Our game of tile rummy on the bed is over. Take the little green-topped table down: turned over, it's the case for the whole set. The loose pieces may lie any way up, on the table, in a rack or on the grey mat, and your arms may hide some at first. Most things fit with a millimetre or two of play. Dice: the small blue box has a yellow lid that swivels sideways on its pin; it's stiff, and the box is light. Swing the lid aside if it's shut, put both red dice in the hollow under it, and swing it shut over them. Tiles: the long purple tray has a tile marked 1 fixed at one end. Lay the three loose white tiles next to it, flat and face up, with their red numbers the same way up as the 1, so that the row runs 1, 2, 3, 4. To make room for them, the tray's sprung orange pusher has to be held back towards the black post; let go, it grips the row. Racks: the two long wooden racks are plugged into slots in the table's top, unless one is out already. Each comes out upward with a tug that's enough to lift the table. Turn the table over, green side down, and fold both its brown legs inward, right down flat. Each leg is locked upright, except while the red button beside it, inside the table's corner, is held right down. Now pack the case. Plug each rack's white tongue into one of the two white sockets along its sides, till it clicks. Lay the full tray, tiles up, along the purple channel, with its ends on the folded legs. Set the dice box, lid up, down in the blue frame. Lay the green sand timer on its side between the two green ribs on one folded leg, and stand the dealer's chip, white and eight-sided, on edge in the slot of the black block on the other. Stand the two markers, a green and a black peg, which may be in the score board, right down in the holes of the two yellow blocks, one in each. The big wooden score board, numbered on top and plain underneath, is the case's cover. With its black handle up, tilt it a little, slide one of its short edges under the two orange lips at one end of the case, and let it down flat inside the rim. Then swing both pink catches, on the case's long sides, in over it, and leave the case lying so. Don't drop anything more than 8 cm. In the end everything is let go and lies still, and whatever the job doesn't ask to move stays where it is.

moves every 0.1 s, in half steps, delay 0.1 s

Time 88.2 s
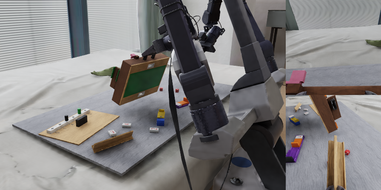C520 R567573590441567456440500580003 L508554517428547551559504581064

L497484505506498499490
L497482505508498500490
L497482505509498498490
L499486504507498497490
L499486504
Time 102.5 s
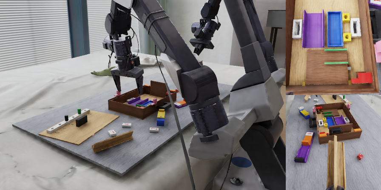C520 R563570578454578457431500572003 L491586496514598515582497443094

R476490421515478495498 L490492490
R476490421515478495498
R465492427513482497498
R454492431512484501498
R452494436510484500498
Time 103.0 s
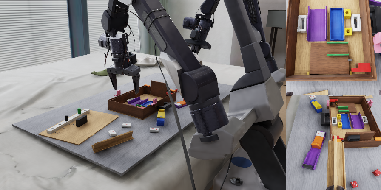C520 R557570561466586463421496562003 L489584494513598516582498444094

R440494448507488504498
R430498456507492506498
R430502462507496506498
R430502462507496506498
R428502464507496506498
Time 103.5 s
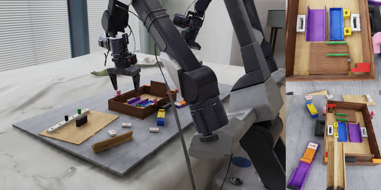C520 R543569552466589468419489557003 L489585494514598516582498443094

R428502464507496506498
R430502464507496504498
R430502464505496503498
R430504464505498505498
R432506465507498504498
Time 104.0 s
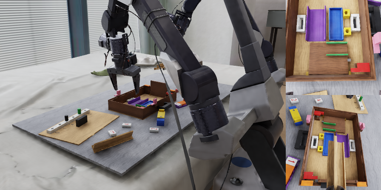C520 R525568545462589474419481555003 L489585494514598516582498443094

R432506463507496504498
R430504462505498503498
R432506465507498504498
R430506464507498504498
R432506463507498504498
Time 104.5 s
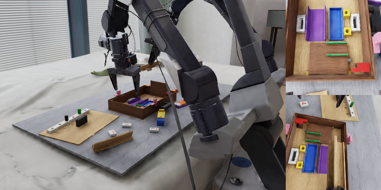C520 R509568538459589480419474553003 L489585494514598516582498443094

R434520463507498506498
R434532463507498506498
R444538467507498504498
R467556474505498505498
R487574483503500505498
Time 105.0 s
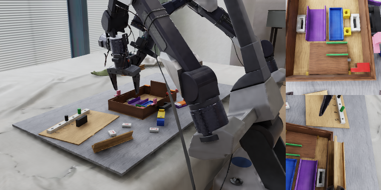C520 R493573532453587486421466552003 L489585494514598516582498443094

R502580492503502503498
R502572498503502503498
R503560503503502505498
R502548502
R504540501502500502498
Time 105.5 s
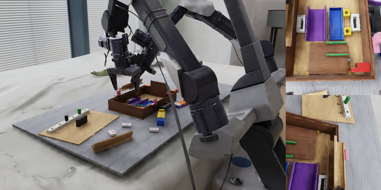C520 R492588530449585488424462552003 L489585494514598516582498443094

R502530500
R504526501502500500498
R500520500
R500518500
R502518500
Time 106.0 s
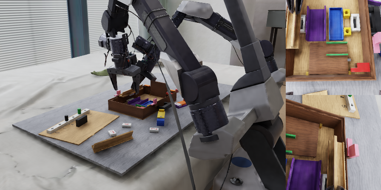C520 R492594530448584489424460552003 L489585494514598516582498443094

R502518500
R502520500
R502514500
R502508500
hold
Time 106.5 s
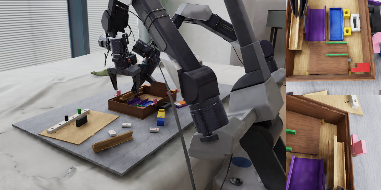C520 R492597530448585489424460552003 L489585494514598516582498443094

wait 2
R496502499
R490502498500502502498
R492504498
R496504499
R500508500
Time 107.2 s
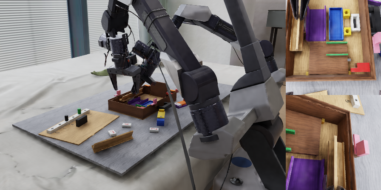C520 R492598530448585489424460552003 L489585494514598516582498443094

R500512500
R502512500
R506514501
R506518501
R506518501
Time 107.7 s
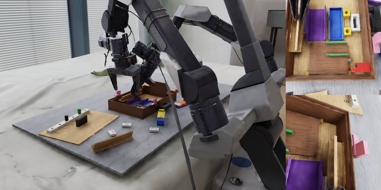C520 R491599530446584489425459552003 L489585494514598516582498443094

R506524501
R506530501
R506528501
R508528502
R510528502
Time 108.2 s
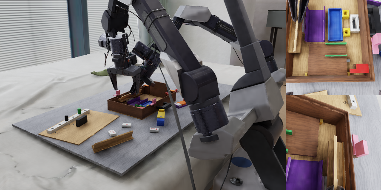C520 R490599530445583489426458553003 L489585494514598516582498443094

R510528500
R510528502
R510528502
R510528502
R510528500
R510528502
R510528502
R510528500
R510528502
R510528502
R510528500
R508508502
R508488502
R506470499
R500450498
R496458499
R490470498
R497488497
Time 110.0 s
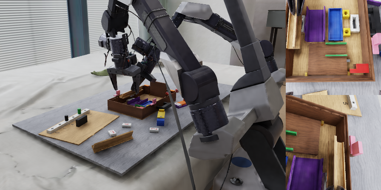C520 R492595531448585489424460552003 L489585494514598516582498443094

R501494496
R499494496
R498494498
R499494496
R499494496
R499494496
R499494496
R499494496
R499494496
R498494498
R498496500
hold
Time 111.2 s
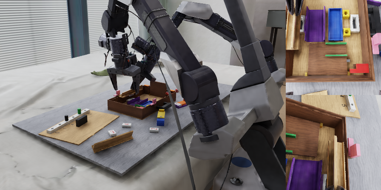C520 R491594530448585489424460552003 L489585494514598516582498443094

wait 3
R498506500
R498514500
R498522500
R498526500500502500498
R502528498
R504524499
R506522501
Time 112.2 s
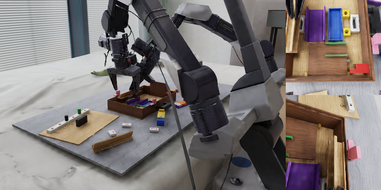C520 R490596529446583489426459553003 L489585494514598516582498443094

R507526504
R507522504
R507524504
R507524504
R509522504
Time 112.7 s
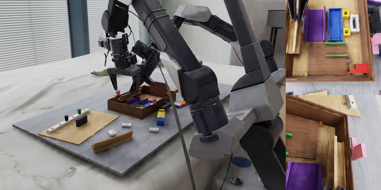C520 R490598529446583490426458553003 L489585494514598516582498443094

R507524504
R507528504
R507526504
R507526504
R507526504
R507526506
R507526504
R507526504
R509526504
R509526504
R507526504
R507526504
R507526504
R509526504
R509526504
R507524504
R507504504
R505484503
R503466503
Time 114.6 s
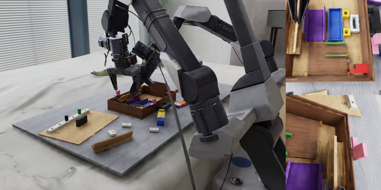C520 R490599529445583489426458553003 L489585494514598516582498443094

R502450502
R493456503
R492470498
R496488499
R500494498
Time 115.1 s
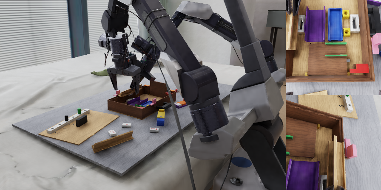C520 R491594530447584490425460553003 L489585494514598516582498443094

R500494498
R498494498
R500494498
R500494498
R498494498
R498494498
R500496498
R500494498
R500496498
R500504498
R502514498
R502520498
R507528497
R506524499
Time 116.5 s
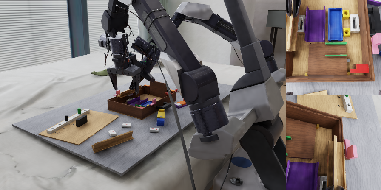C520 R490595530446584490426459553003 L489585494514598516582498443094

R503516503
R503514503
R504514501
R504512501
R505514503
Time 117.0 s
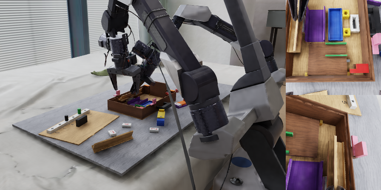C520 R491598530446584490426459553003 L489585494514598516582498443094

R505514503
R506512501
R506516501
R504518499
R504516499
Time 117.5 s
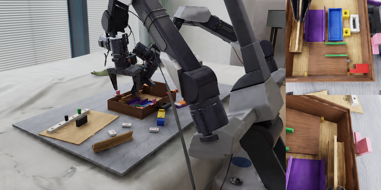C520 R491600530446583490426459554003 L489585494514598516582498443094

R504514499
R504514499
R504514499
R504514499
R504514499
R504514499
R504514499
R504514499
R504514499
R504512499
R504512499
R504514499
R504514499
R504492499
R502472498
R500456498
R500442500
R496450499
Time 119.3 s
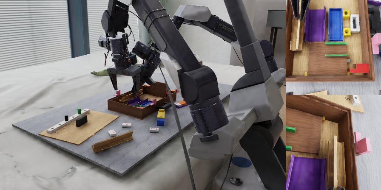C520 R492598530448585490425461553003 L489585494514598516582498443094

R492466498
R494482501
R496488499
R496488499
R498488500
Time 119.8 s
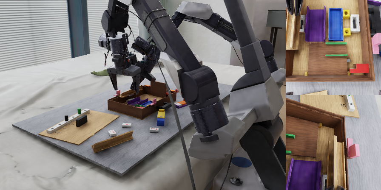C520 R491594530448585490425460553003 L489585494514598516582498443094

R498488500
R498488500
R498490500
R498490500
R498490500
R498490500
R498488500
R498498500
R496510499
R496518499
R498524500
R502520500
R502514502
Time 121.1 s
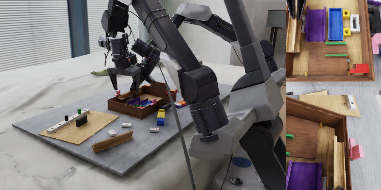C520 R491597529447584490426459553003 L489585494514598516582498443094

R502510502
R503514503
R503512503
R505512503
R507516504
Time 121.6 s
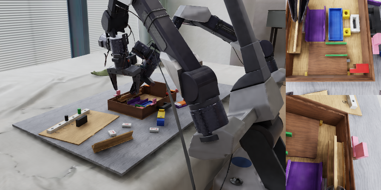C520 R490599529446584490426459553003 L489585494514598516582498443094

R507516504
R505522503
R505528503
R505526503
R507526504
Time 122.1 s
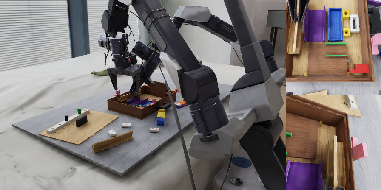C520 R490599529445583489427458553003 L489585494514598516582498443094

R509526504
R509526506
R509526504
R509526504
R509526504
R509526506
R509526506
R509526504
R509526504
R509526506
R509526506
R509526504
R507506504
R507486504
R505468503
R502450502
R493456503
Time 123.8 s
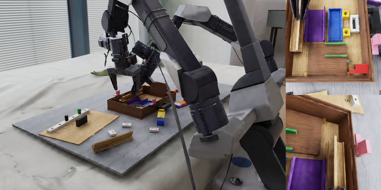C520 R492598530448585490425461553003 L489585494514598516582498443094

R490468500
R496486499
R500492498
R500492500
R500492500
R500492498
R500492498
R498492500
R498492500
R498492500
R500492498
R500492498
R500500498500502502498
R500508498501500504498
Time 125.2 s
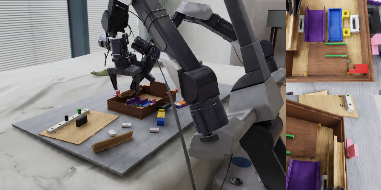C520 R490594530447584490426460553003 L489585494514598516582498443094

R502516498
R506518499502500502498
R504514501
R504514501
R502512502
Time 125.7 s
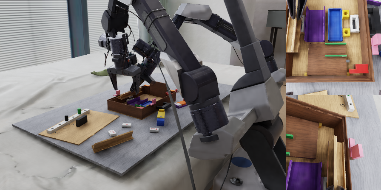C520 R491597529445583490427457553003 L489585494514598516582498443094

R503514503
R505512503
R505512503
R505512503
R503510503
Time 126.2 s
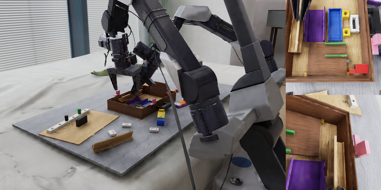C520 R491599530444583491427457553003 L489585494514598516582498443094

R503514503
R502516500
R504512501
R504510501
R504510499
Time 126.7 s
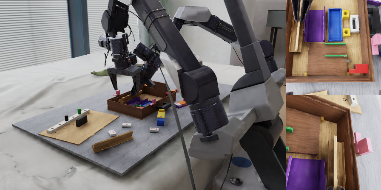C520 R491600530444582491428457554003 L489585494514598516582498443094

R504510499
R504510499
R504510499
R504510499
R504510501
R502508500
R504508499
R504508499
R504508501
R504508501
R504508499
R506512499
R508516500
R510520500
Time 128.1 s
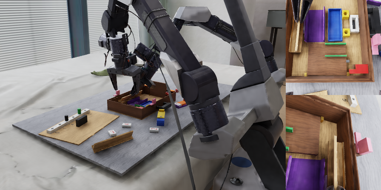C520 R491601530443582491428456554003 L489585494514598516582498443094

R512520501
R512514503
R512514503
R508508502
R504502501
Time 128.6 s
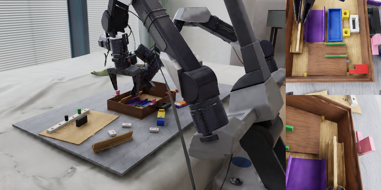C520 R491601530442581491429455554003 L489585494514598516582498443094

R504502501
R504502501
R504504501
R504504501
R504504501
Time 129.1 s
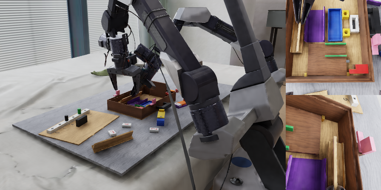C520 R491601530443582491428456553003 L489585494514598516582498443094

R504504501
R504504501
R504502501
R504504501
R504502501
R504502501
R504502501
R504502501
R502502500
R500500500
R500500500500500500514
R500500500500500500509
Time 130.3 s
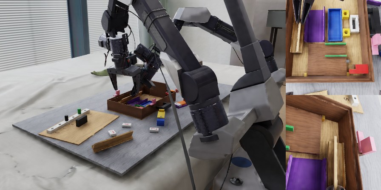C520 R491601530444582491427456553004 L489585494514598516582498443094

R500498500500500500505
R496490501
R496490501
R496490501
R500482502
R503472503
R512452503
R516434503
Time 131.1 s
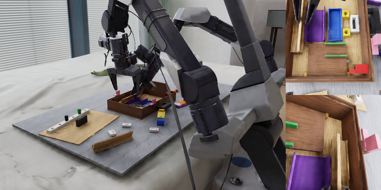C520 R493602530446583491426458553012 L489585494514598516582498443094

R534438514499510496540
R548448523498518491540
R537462520499514494540
R538464521499516494540
R550466525498520491538
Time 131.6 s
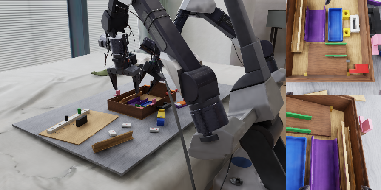C520 R503595534453588496428465560065 L489585494514598516582498443094

R539468519499514494522
R533466519499514494507
R537470520497516493500
R538472521499514494500
R517474514500510498500
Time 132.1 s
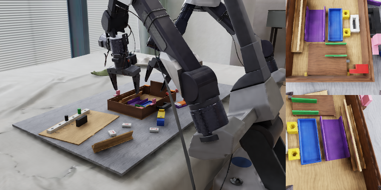C520 R516593539464593501433473570094 L489585494514598516582498443094

R512476511500508500500
R514478511498508500500
R516478512498508500500
R512478511500508500500
R508482512500508500500
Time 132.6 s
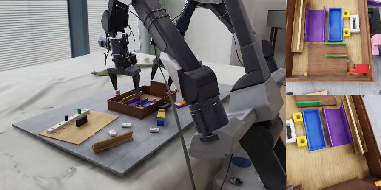C520 R521591541469595503437477574094 L489585494514598516582498443094

R506482510500506502500
R506484510500506502500
R508482510500506502500
R504484509500506502500
R498484508
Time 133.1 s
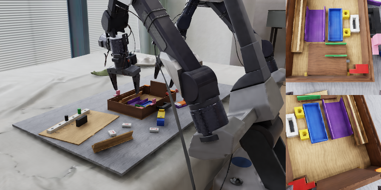C520 R525590543472596504439479576094 L489585494514598516582498443094

R493486505
R493486505
R491486504
R491486504
R491486504
R491488504
R491488504
R491486502
R491486502
R491486502
R491486502
R491486502
R491504504
R493520505
R495532505
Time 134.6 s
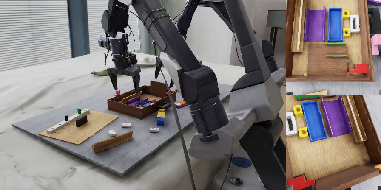C520 R525590544471596504440479577094 L489585494514598516582498443094

R499540504
R498530502
R498518502501502504500
R496512501
R496514501503500505500
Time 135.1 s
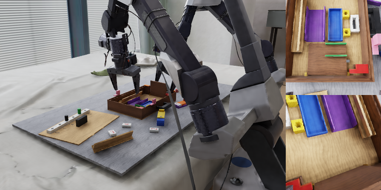C520 R525598544471595505441478578094 L489585494514598516582498443094

R496508501
R496502501
R494500499502492502500
R491500496500482502500
R489500494500478502500
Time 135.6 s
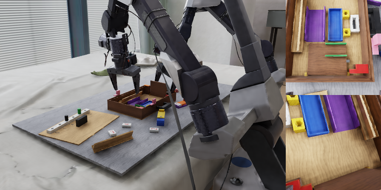C520 R525599544469595504438477574094 L489585494514598516582498443094

R489500495500480502500
R491502496500480502500
R491502496500480502500
R494502501502488502500
R495502503
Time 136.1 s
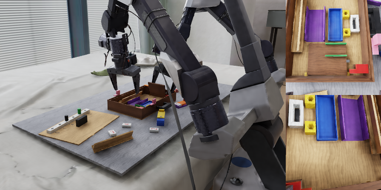C520 R523599542468595498425476562094 L489585494514598516582498443094

R492496498493492492500
R487490493487486483500
R482492488486490479500
R476492480484492478500
R471508475487498485500
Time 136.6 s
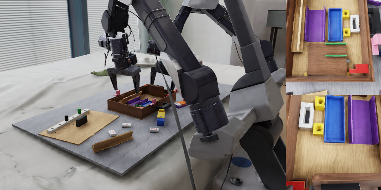C520 R523599540483598488418492556094 L489585494514598516582498443094

R469522475492502492500
R476536476495504495500
R482542480495506497500
R490530488
R497516495
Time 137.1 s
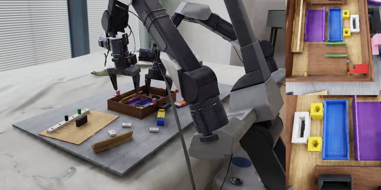C520 R519605535491598482418503558094 L489585494514598516582498443094

R500512500
R504514501
R504514501
R502512502
R498486502
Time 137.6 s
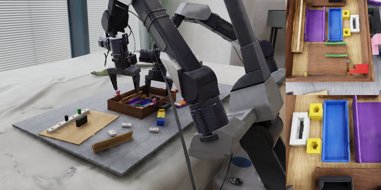C520 R518606535489598482419502558094 L489585494514598516582498443094

R492458498
R490420500
R480388500
R476412497500500510500
R478450497500500510500
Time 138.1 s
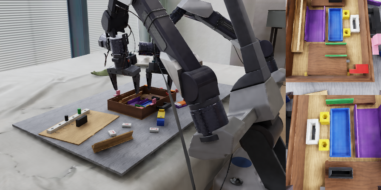C520 R519595535494598482419506558094 L489585494514598516582498443094

R490482498
R494490499
R492490498
R492490498
R492490498
R492490498
R492490498
R492492498
R494494499
R496496499
R496496499
R496496499
R496496499
R496496501
R498496502
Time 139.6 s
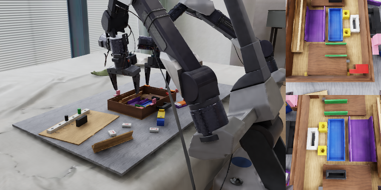C520 R518592535492598482419504558094 L489585494514598516582498443094

R498496502
R498496502
R498496502
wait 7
L525508487495488503460
L551516474491476504460
L558514476491484502461
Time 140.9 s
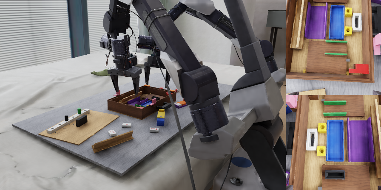C520 R518591535491598482419503558094 L491586492511598514586497450072

L556512477493484505480
L559514474492478507492
L557512475493484503500
L554514477493484503500
L552514477493480505500
